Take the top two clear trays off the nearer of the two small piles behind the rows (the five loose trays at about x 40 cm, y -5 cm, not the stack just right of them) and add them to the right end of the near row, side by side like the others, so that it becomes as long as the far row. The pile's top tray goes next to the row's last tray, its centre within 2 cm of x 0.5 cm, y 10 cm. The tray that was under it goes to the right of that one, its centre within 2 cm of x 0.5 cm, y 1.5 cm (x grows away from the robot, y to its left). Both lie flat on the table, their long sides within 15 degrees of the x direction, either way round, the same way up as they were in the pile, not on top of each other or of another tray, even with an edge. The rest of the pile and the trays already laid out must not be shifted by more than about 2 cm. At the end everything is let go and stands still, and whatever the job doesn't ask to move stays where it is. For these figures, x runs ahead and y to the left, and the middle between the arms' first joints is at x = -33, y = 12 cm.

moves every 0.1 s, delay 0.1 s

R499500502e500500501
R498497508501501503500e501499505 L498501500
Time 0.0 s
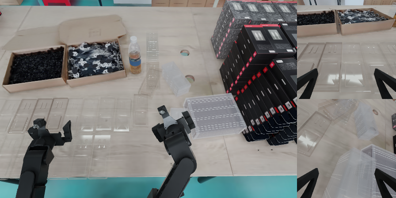C558 R527662326502564577587461529099e509672228 L409673329498536593600501502100e400672209

R494496516502502505500e503499511 L498502500
R488496525502501507500e504498516
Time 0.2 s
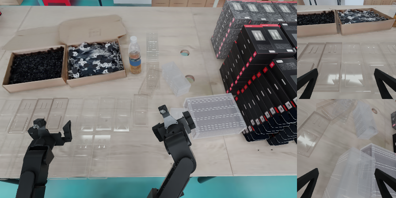C558 R527662327503564577589463527099e509672229 L409673329498536593600501502100e400672209

R484495533502501508500e505496523
R483494538501502510500e507495527
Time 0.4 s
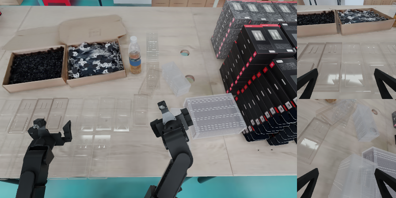C558 R525661332502563578591467524099e509672231 L409673329498536593600501502100e400672209

R481497539500503510500e509494529
R479497542499503510500e509492531
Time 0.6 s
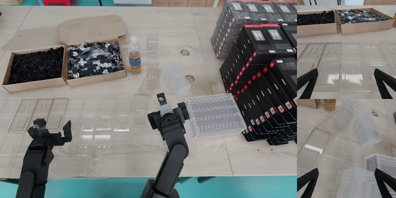C558 R522660339500562578594474521099e511671236 L409673329498536593600501502100e400672209

R476500541497504510500e509490533
R476500542497505510500e509488536
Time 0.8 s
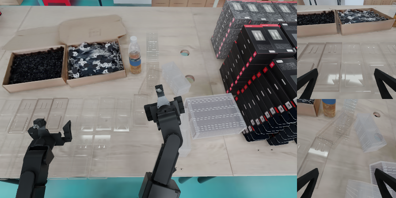C558 R518659346499563578597482516099e512669242 L409673329498536593600501502100e400672209

R474502540495504509500e509486536
R476505537493506508500e509484536
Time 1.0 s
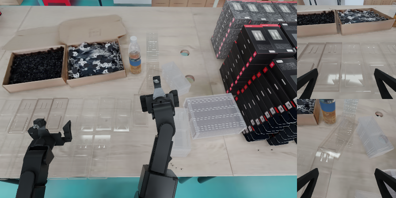C558 R513659354498565576599490511099e513667249 L409673329498536593600501502100e400672209

R479505535493507507500e510483536
R480508531492508506500e509482534
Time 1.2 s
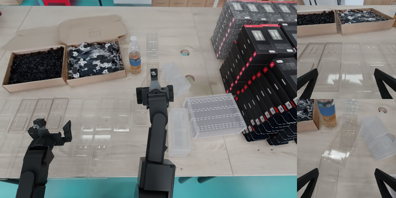C558 R509659361498568573600497505099e515664256 L409673329498536593600501502100e400672209

R486510527492509504500e509481533
R489510523492509502500e509480531
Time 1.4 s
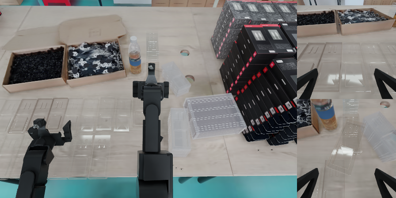C558 R505661366500572570600502497099e516661262 L409673329498536593600501502100e400672209

R494510519492510500500e508479529
R497508517493510499500e507479527
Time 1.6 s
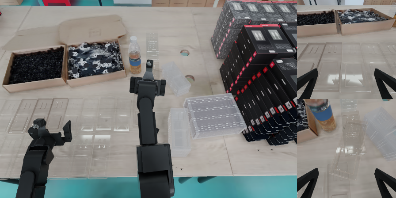C558 R503662370505575566599504489099e517657268 L409673329498536593600501502100e400672209

R501507514493510499500e506480525
R504506511494510499500e506481522
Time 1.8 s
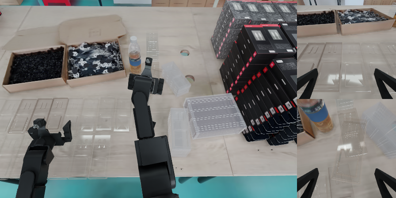C558 R503664372510578561598503481099e518653273 L409673329498536593600501502100e400672209

R507505509496509498500e506484518
R507504507496507498500e505486514
